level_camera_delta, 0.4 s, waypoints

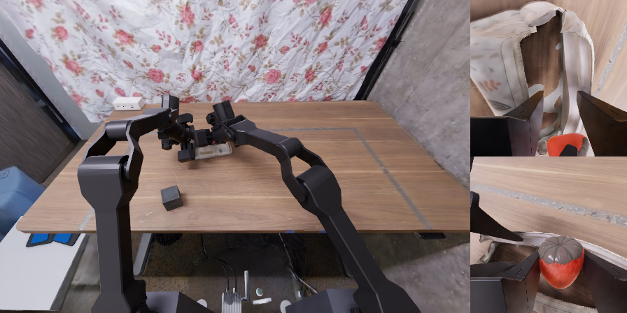R -107 481 567, -52 60 61, 84 23 50, 33. L -174 502 556, 26 84 48, -11 -47 87, 31. Camera 545, -1 73 69, 100 1 0

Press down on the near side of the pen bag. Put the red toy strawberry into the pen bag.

R500509499499500500494 L500500500500500500501
